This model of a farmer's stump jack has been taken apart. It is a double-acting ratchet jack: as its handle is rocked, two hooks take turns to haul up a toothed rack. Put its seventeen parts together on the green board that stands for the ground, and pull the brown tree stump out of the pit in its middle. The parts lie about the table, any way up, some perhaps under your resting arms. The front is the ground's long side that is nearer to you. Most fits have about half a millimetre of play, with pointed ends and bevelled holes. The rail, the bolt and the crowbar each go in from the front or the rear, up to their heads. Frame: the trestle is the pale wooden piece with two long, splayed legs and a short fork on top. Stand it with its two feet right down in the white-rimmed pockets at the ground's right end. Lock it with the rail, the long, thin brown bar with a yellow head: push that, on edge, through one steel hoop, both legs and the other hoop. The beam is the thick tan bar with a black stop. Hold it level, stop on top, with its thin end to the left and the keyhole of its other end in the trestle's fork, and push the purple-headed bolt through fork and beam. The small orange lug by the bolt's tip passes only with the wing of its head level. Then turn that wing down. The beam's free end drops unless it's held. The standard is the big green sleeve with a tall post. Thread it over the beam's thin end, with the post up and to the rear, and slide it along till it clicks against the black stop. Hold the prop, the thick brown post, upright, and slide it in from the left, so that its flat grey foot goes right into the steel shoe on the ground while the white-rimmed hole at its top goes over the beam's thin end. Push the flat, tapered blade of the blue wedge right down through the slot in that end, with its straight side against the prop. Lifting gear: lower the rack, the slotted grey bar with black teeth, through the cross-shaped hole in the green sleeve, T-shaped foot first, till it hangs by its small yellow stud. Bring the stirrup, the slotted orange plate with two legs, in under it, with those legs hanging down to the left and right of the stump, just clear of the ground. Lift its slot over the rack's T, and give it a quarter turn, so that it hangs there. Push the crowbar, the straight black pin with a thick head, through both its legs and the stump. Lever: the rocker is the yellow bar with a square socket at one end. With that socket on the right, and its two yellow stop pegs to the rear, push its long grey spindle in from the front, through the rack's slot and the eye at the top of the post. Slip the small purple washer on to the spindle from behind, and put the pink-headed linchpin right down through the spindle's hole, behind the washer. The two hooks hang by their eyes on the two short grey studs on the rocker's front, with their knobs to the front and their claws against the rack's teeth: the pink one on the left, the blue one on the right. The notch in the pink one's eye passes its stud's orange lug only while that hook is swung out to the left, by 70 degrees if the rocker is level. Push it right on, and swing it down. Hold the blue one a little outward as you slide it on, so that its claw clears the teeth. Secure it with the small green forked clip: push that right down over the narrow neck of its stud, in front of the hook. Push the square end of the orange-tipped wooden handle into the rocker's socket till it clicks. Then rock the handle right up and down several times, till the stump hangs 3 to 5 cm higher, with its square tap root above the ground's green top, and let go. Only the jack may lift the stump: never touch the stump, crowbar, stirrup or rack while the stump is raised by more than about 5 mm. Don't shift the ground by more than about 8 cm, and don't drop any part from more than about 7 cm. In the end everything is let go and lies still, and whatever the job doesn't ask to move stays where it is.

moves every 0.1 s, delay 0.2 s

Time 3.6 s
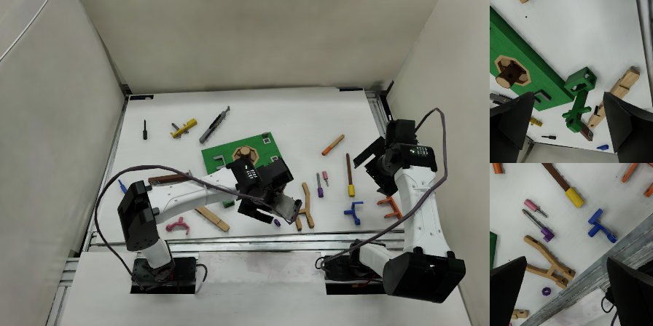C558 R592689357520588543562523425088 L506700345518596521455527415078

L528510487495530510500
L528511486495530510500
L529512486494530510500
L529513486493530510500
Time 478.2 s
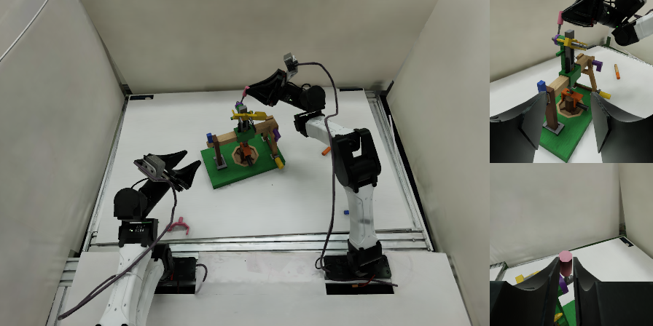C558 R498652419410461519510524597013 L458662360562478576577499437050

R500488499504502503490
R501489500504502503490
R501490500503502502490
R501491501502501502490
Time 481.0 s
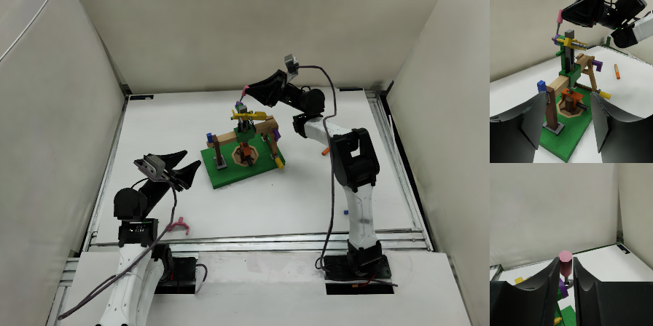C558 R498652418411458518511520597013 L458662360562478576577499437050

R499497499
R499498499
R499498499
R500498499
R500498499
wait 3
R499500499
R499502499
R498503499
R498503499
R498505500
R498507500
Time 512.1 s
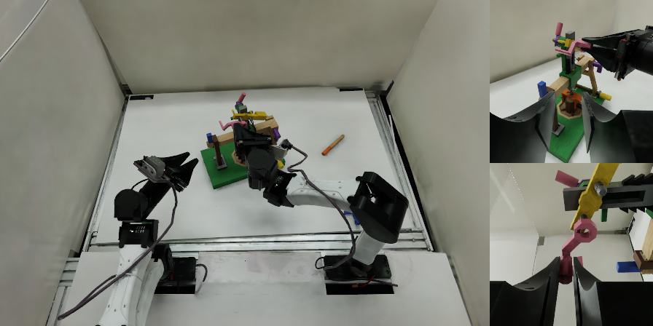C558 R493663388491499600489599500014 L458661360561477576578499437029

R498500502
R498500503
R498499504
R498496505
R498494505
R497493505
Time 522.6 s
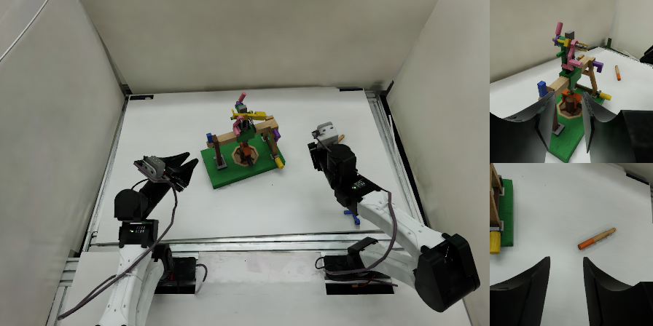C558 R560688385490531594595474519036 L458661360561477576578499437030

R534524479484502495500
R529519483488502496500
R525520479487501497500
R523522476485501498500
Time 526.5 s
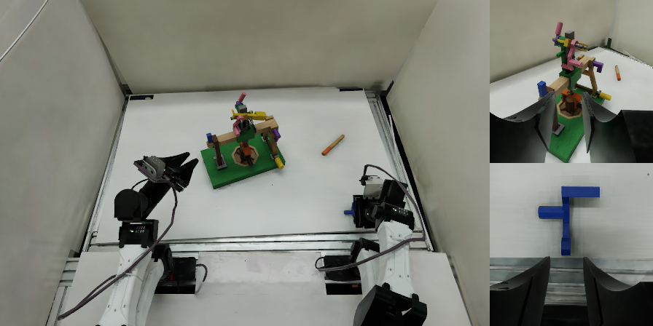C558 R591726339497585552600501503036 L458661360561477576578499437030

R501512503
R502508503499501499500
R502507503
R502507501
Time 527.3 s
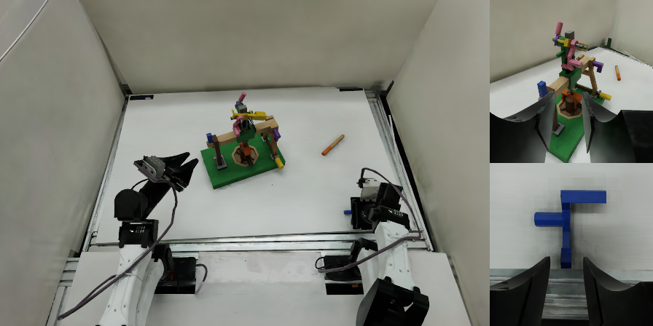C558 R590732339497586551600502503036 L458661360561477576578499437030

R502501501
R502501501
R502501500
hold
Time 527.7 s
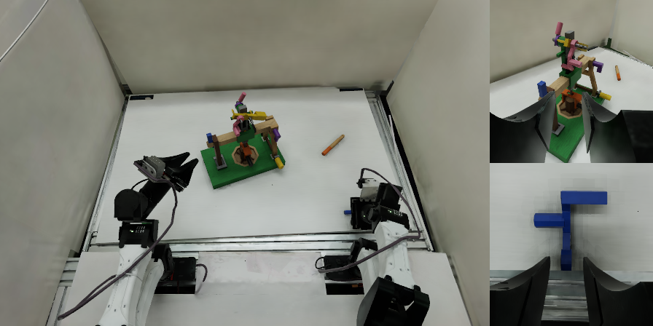C558 R590732340497586552600502503036 L458661360561477576578499437030

hold
hold
hold
hold
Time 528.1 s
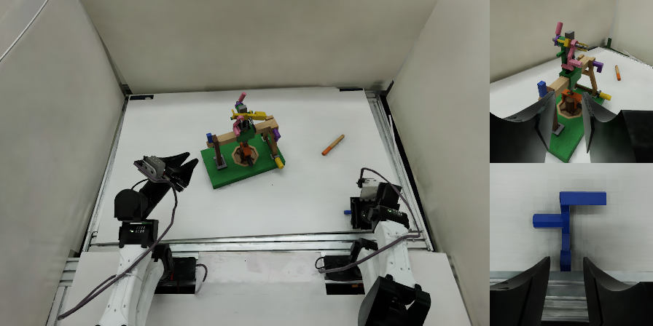C558 R591732340498586551600501502036 L458661360561477576578499437030

hold
hold
R499500500500499501465 L500507501496496503500
R498500500500499501464 L499514502493493506500
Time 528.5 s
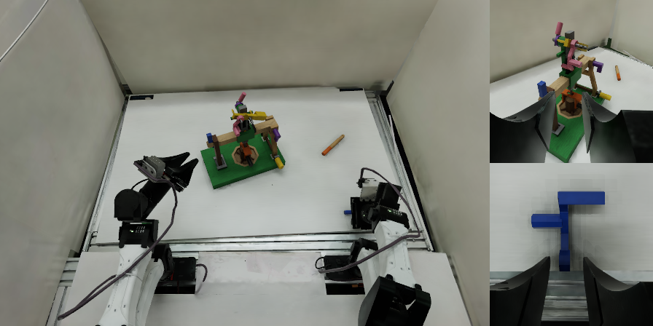C558 R591732340498586551600501502036 L458661360561477576578499437030

R498500500500499501476 L498520503490489509500
R499500500500499501490 L496522505488487511500
R497501496499499501490 L501517500488487516500
R496502492497499502490 L506514495489489520500
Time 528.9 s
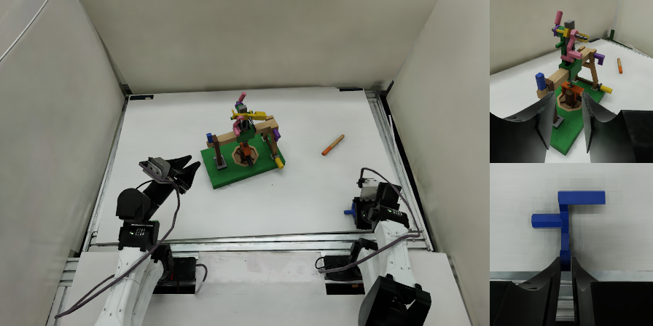C558 R591732340498586551600501502011 L459666360559485579580500440030

R494493494497499503490 L510511490490492524500
R493484495498498504490 L507512491491492527500
R487471502500494506490 L502516496491491529500
R483460512504489507490 L500518498492492529500
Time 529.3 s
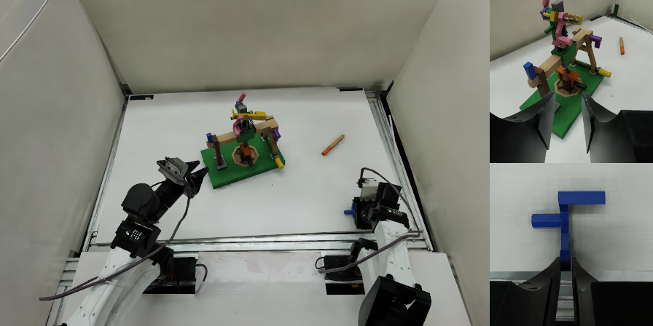C558 R590732339497587549600502502011 L466667355560501580580509440030

R482462516506488507490 L496515500494492524500
R475465519507484509490 L496511499497494524500
R468471518506480511490 L500507497498496525500
R472477514505483510490 L500503497499497520500
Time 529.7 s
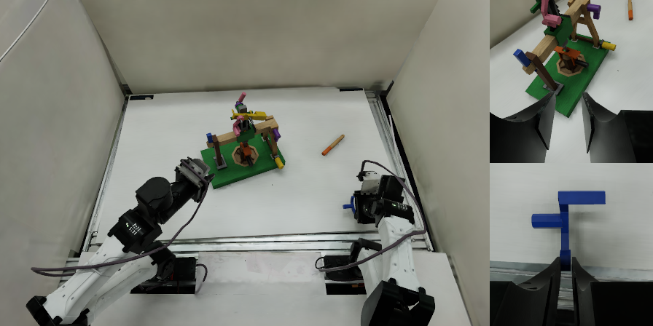C558 R587722343490584553599505510011 L469672354556522580577523440030

R469476516506482511490 L501502497500499521500
R466475517506480512490 L499502497501499522500
R459470520508476514490 L503499495502501525500
R456467522509475515490 L508500493502503527500
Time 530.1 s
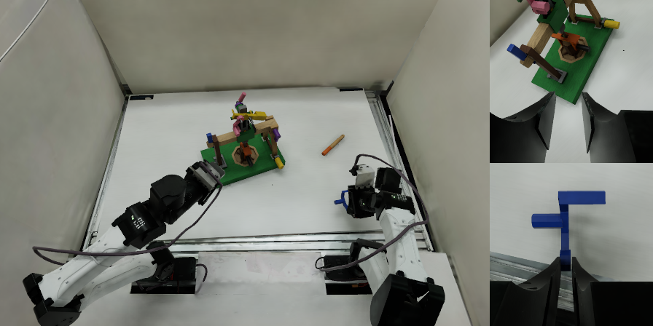C558 R579719346474583550596514525011 L471674352551534579570536439030

R455466519509475516490 L506503495503503529500
R454466518509475517490 L503503496504502529500
R453463517510474518490 L503502497505503529500
R452463516510474518490 L503499497506504528500
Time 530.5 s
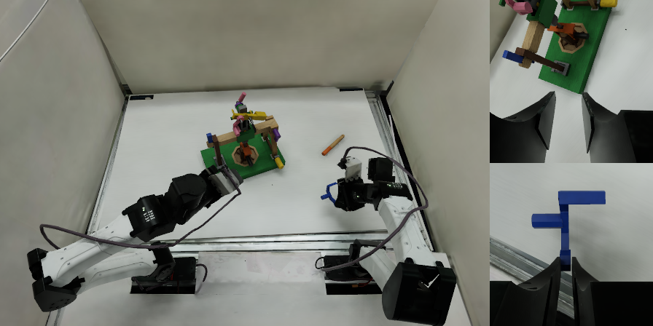C558 R567713350454577544585525546011 L477675349547546575554552434030

R451463512509474519490 L504499497507505528500
R450463510509474519490 L505498497507505527500
R451462508508475520490 L506498496508506527500
R451462505508475520490 L506497497509506527500
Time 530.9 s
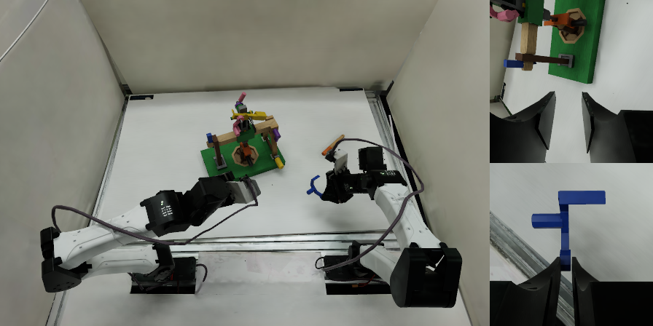C558 R554707353435568533569535564011 L482677348539556573533566432030

R452461503507475521490 L506496497510507527500
R452461500507474521490 L507495498511507527500
R454462498506475521490 L508495498512508527500
R456463496505476520490 L509494498512508526500
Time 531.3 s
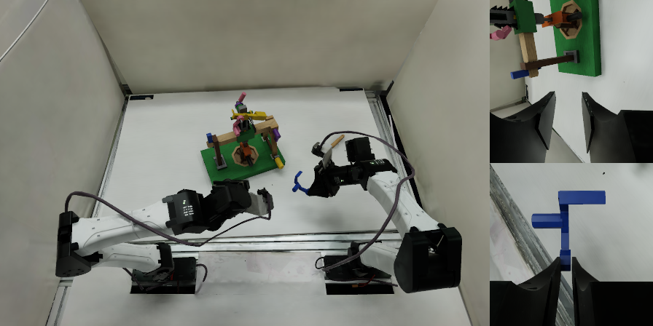C558 R541701353420557518548542577011 L486679346531561573509575434030

R462466496504480518490 L510493498513508526500
R468469496504483516490 L511492498513508526500
R478475497504488513490 L513493498514509526500
R486479498504492510490 L513493498515510526500
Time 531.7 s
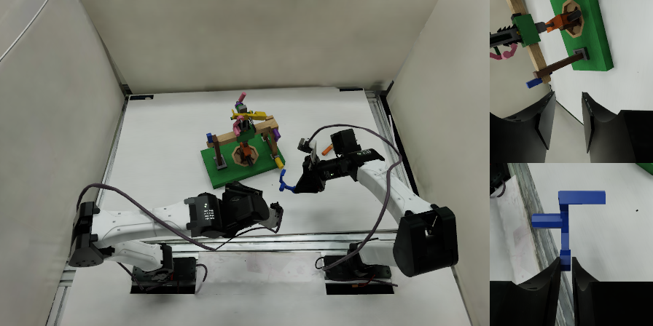C558 R530696352412547503528546584011 L492681344524562575484579440030

R492481499504494508490 L514492499515510525500
R494482500504495507490 L516490499516510525500
R494482500503495507490 L520489499517510524500
R494483500502496507490 L522489498517511525500
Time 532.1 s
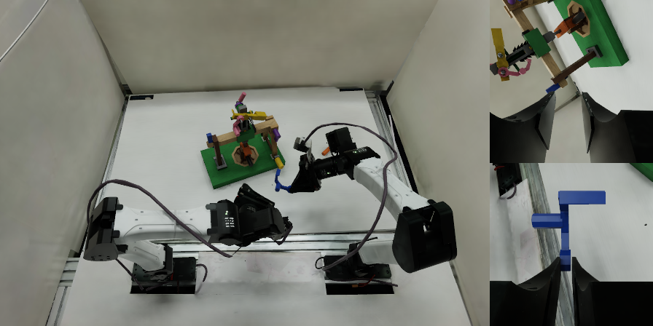C558 R528695352410544500523546586011 L498683343519560578459577451030

R495486498501496506490 L525490497518511525500
R497492497500498504490 L529489497518511524500
R499496497 L531489497517510519500
R500498498 L531489498515509514500
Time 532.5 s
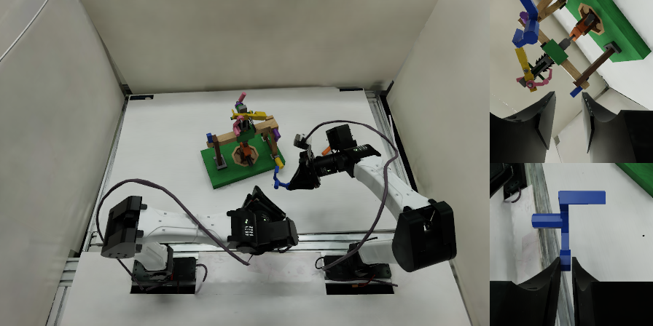C558 R527691352408540498518544588011 L506684342516555582437570466030

L527488498513507510500
L524487499511506508500
L518487499509504505500
L512489502508502504500
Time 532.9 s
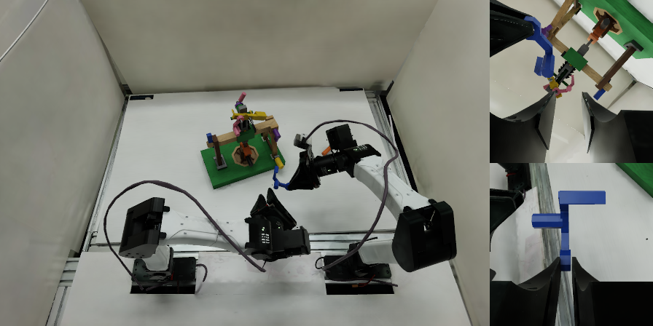C558 R526690352408538498517545588011 L515685341517550585426563477030

L507491504507500504500
L505493506507499504500
L505494507506499503500
L504494509506499503500
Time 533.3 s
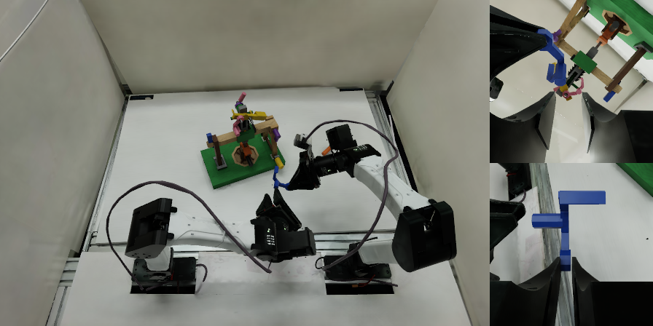C558 R526690352408538498517545588011 L518686341518548586424562481030

L503493511506498503500
L502494510506498503500
L501494507505498503500
L500492504505498502500
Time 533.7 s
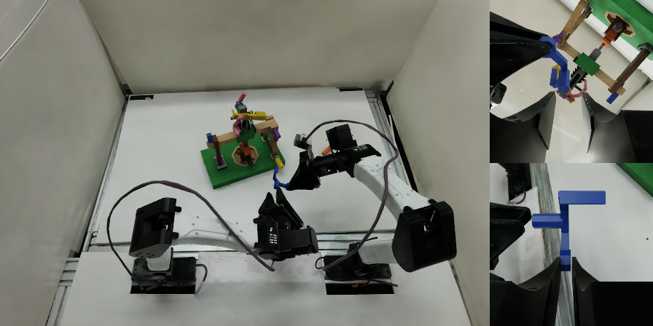C558 R526690352408538498517545588011 L520687343517548586423561482030

L499491503505498502500
L499490503505498502500
L499490503505498502500
L498491503504499501500
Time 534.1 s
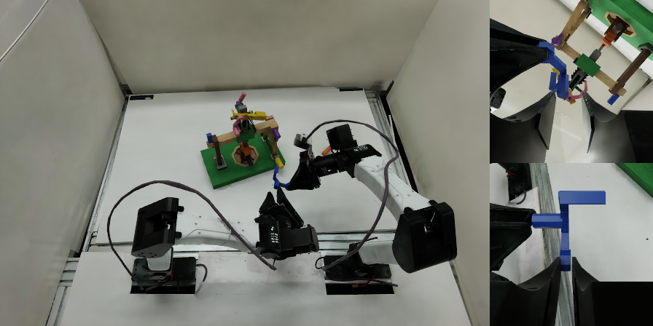C558 R527690352408538498517545588011 L520687343517547586422560482030

L497494502503499502500
L497498501
L497499501
hold
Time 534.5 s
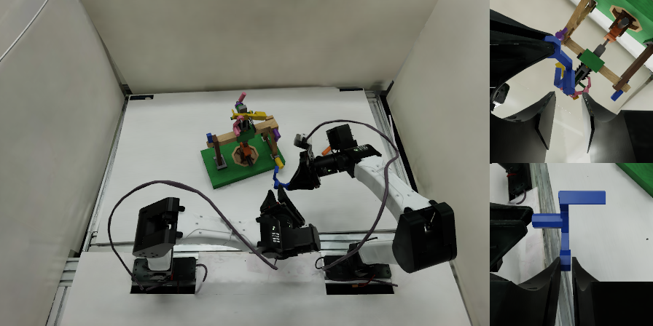C558 R527690352408538498517545588011 L520685344516544588422561483030

hold
hold
hold
hold
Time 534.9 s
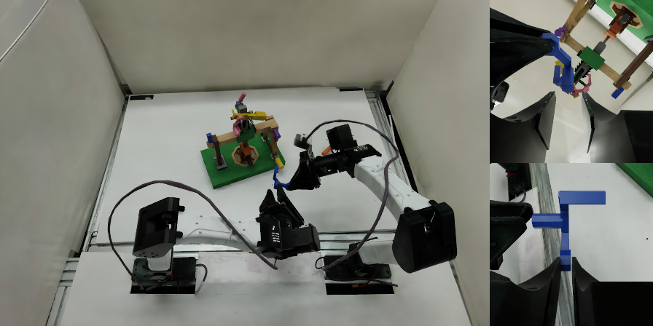C558 R527690352408539498517545588011 L520685344515544589421560483030

L504500499500501499518
L507499499500502499518
L508501506500503499513
L508503511
L507504511
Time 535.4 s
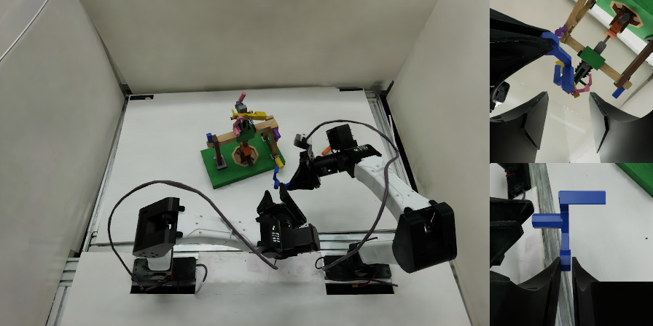C558 R527690352408539498517545588011 L520685344515544589421559485047

L504509510
L504512507
L503513507498502500500
L503513507497502499500
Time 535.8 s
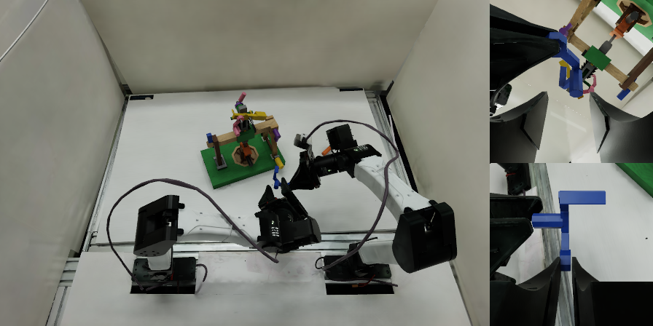C558 R527690352408539498517545588011 L521684349515542590421560485047

L504512504497502499500
L503514504497502500500
L503515504497502500500
L503516504497502500500
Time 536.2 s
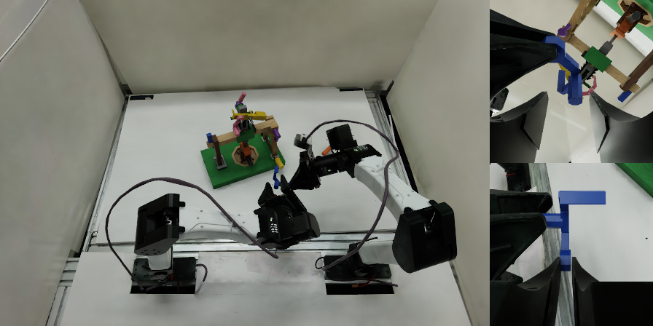C558 R527690352408539498517545588011 L521684351515541590421560485047

L503516502496502500500
L504515499496502500500
L504514498496502500500
L504514498497502500500
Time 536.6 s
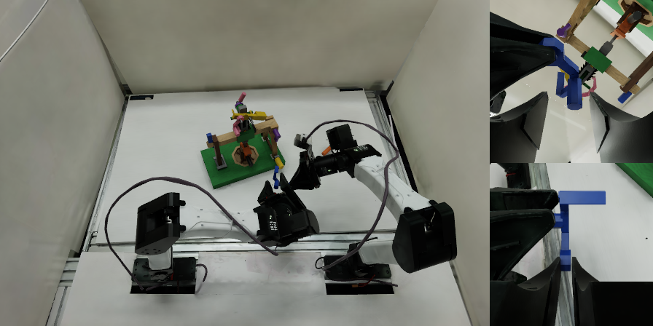C558 R527690352408539498517545588011 L520685353514542590421560485047

L504513498497502500500
L503511498497502500500
L502508498
L501505499
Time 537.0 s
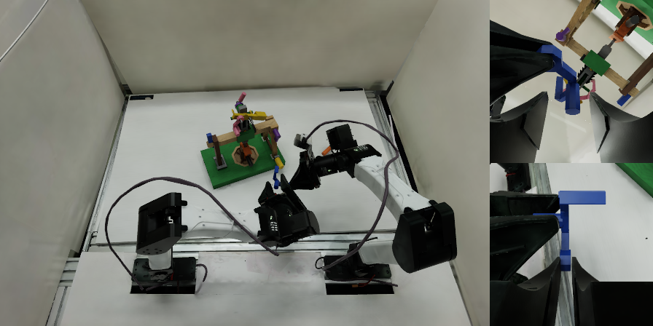C558 R527690352408539498517545588011 L521687352515543589421559484047

hold
hold
hold
hold
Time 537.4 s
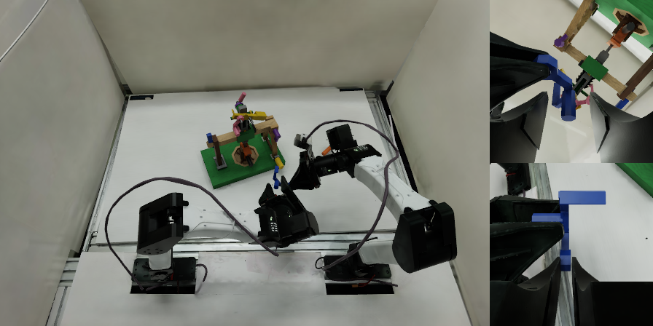C558 R527690352408539498517545588011 L521689352516545588421559484047

hold
L499499500501500500460
L499499500501500500460
L499499500501500500465
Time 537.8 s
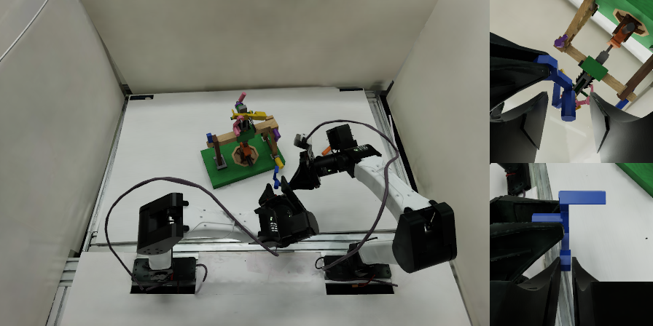C558 R527690352408539498517545588011 L521689352516545588421559484036

L500498500500500500488
L500498500500500500487
L500498499500500500487
L500498499
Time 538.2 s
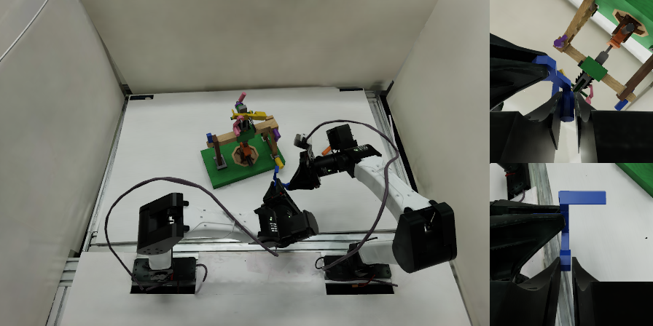C558 R527690352408539498517545588011 L521689352516545588421559484014

L500498500
L500498500
L500498500
L500498499
L500498500
L500498500
L500498500
L500498499
L500498500
L500498500
L500498500
L500498500
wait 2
R500501500500500500523 L500499500
R500501500500500499523 L501500500
R500501500500500499521
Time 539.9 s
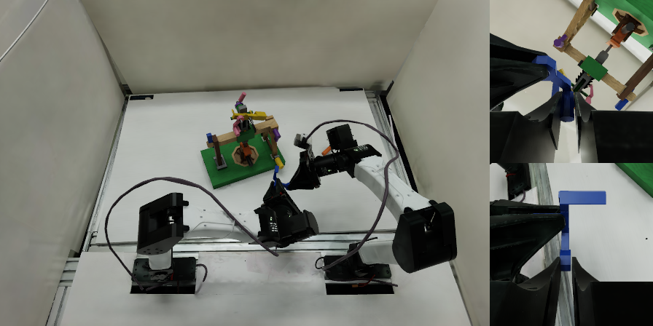C558 R527690352408539498517545588012 L521689352516545588421559484014

hold
R501502496499499499500 L502499500
R502503493498498499500
R507497493497498499500
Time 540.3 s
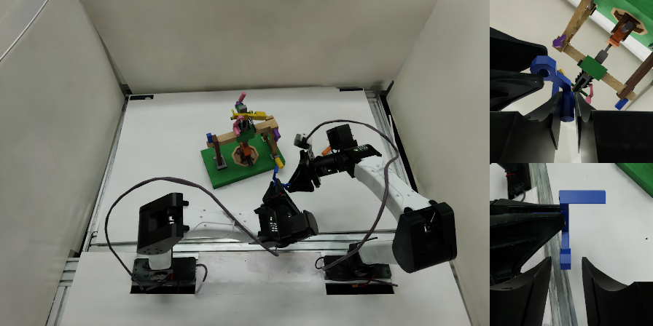C558 R527690352408539498517545588033 L521689352515545588420558484014

R513492493497498499500 L502500500
R516482507500501500500 L502499500
R517472520504504501500
R516469528506505502500
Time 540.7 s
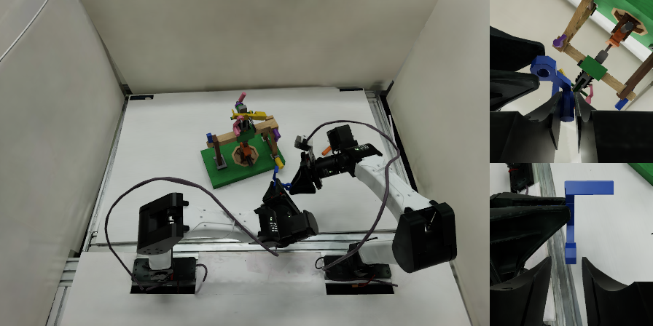C558 R529689351409540497518546587033 L521689352515545588421559484014

R513475523507506503500 L500500500500499498490
R511481518507506503500 L500500500500499497490
R510485514508507503500 L499496503500496492490
R509482515510508504500 L499492506501493487490
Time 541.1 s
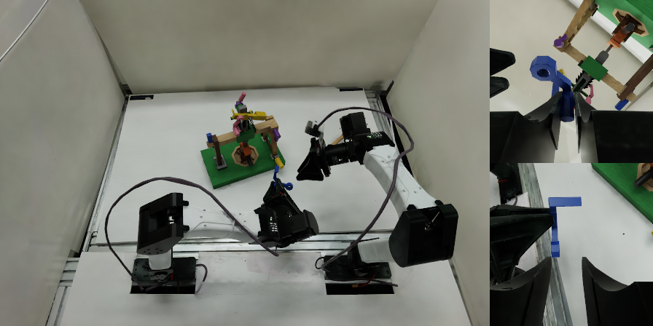C558 R534682359409540507524540588033 L521689352516545588421559484014

R509480516512509504500 L498488509501490481490
R509482516512510505500 L497483513502487476490
R509485516511510505500 L496481516502485473490
R509486518510510505500 L494481517503484472490
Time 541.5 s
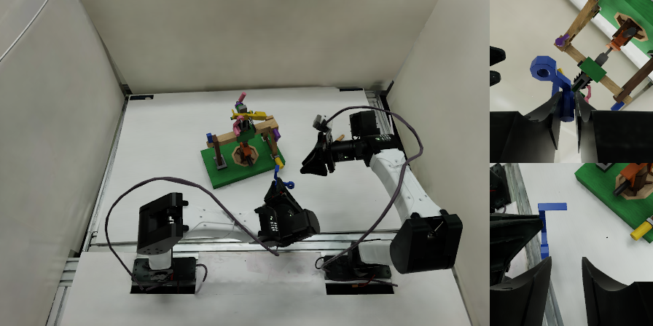C558 R537677363408536518530531590033 L522687353517543589430568481014

R510483519511510505500 L494483517503483471490
R510483519512510505500 L493486516504483471490
R510483519512510505500 L493489516504483471490
R510482518512510505500 L494492516504484471490
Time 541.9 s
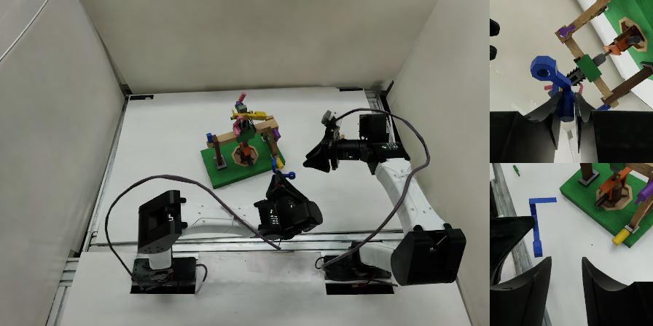C558 R540673367409529530538524589033 L522682357516538591451583474014

R510481520513510506500 L494494516504484471490
R511481520513510506500 L495495517504484471490
R511481520514510506500 L495497517504484471490
R511479520514510506500 L496498517504485471490
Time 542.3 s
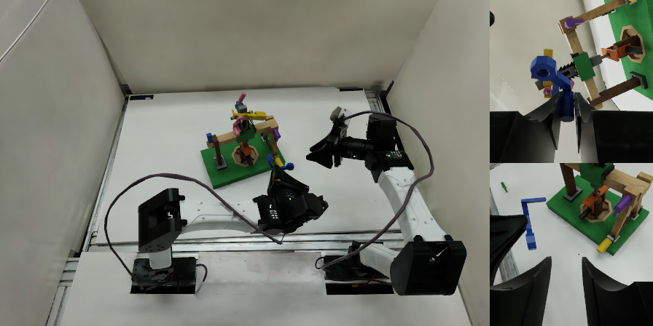C558 R543669370411521540544518588033 L520680361514532594477593472014

R511479520515510507500 L496498516504485470490
R512478520515510507500 L496498516504485470490
R513478521515511507500 L496498516504485470490
R513476521516511507500 L496498516505486470490
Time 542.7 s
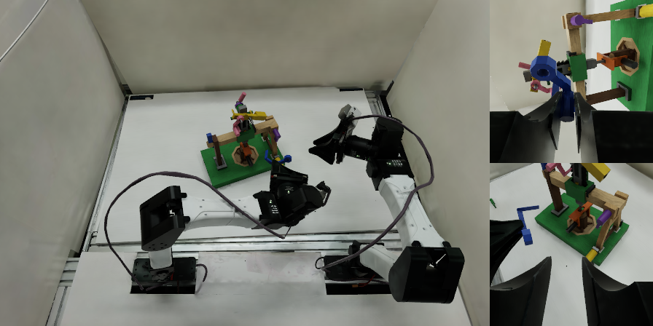C558 R545666374413510548549512586033 L519679364510527596504596473014

R513476521516510508500 L495499516505486470490
R512476521516510508500 L495499515505486470490
R513476521516510509500 L495501515505486470490
R513477522516510509500 L496502515505487471490
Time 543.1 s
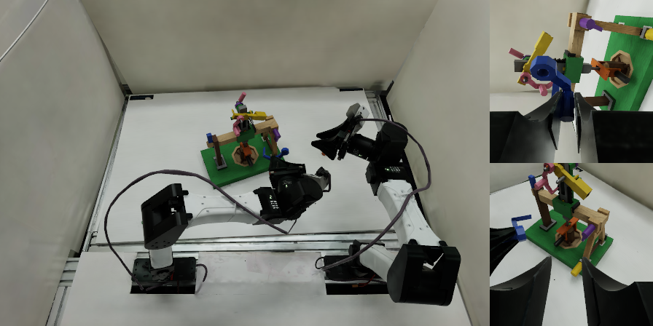C558 R547661378416499554554505584033 L518677368506521598532592478014

R514484531515510511500 L496501516505487470490
R515488539514511513500 L496500516506487470490
R510494545511509513500 L496499516506487469490
R506497545509508512500 L496499516506487470490
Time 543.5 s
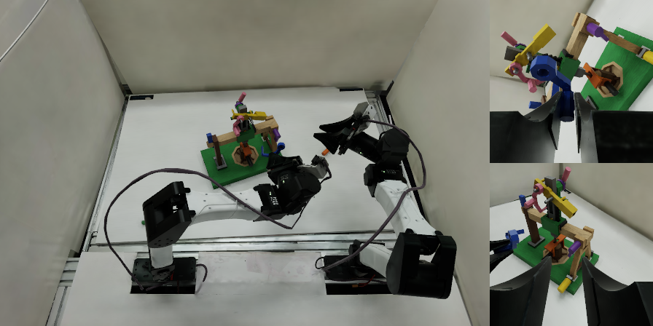C558 R549659384419486557557500582033 L517677372501517599555582486014

R504491530508506508500 L496499516507488469490
R503483518509506506500 L496498516507488470490
R502476508509505504500 L496499517507489470490
R502477507509504503500 L496501516507489470490
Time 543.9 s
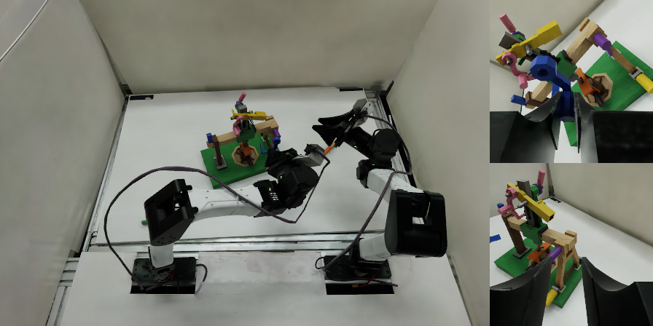C558 R551664393423480560560505580033 L516676375495511599576565496014

R502481507506504502500 L496501517507489470490
R502483507505504502500 L496500516508489470490
R502487507504504502500 L496500516508490470490
R502493504502503502500 L496499516508490470490
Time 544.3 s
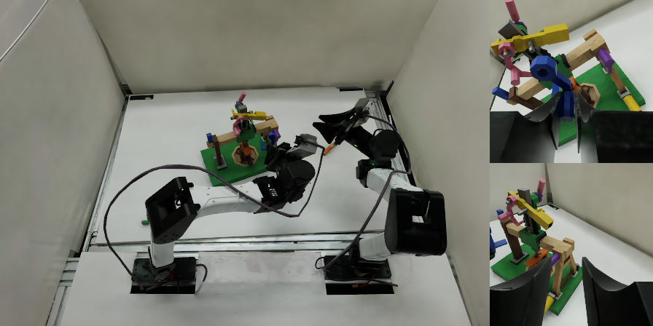C558 R551660394424476560561501579033 L515676379489508599590544507014

R502498502 L495500516509490470490
L495501517509490470490
R500502501 L495503517509491471490
R500503500 L495504517509491471490
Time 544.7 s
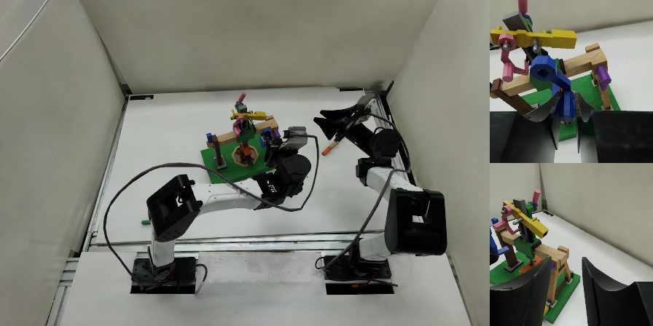C558 R552658395426473561564501577033 L514675383482504598597518518014

R499503500 L494505516509492472490
R499503500 L494507516509492474490
R499503500 L494510515508493476490
R499502500 L494513514508493478490
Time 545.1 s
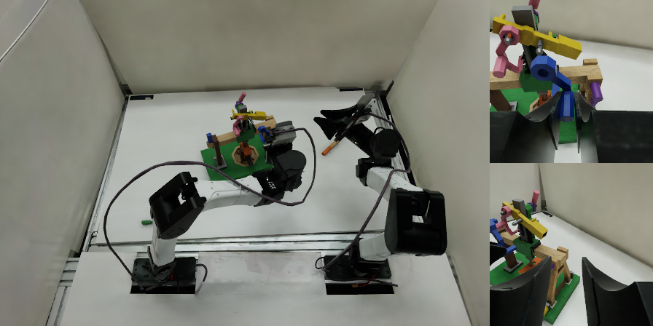C558 R552658395426473561564501577033 L513674386475501597596490525014

R499502500 L494516514506495483490
R499502500 L495517513505497487490
R500502500 L496517510503498492490
R500502500 L495517510501499496490
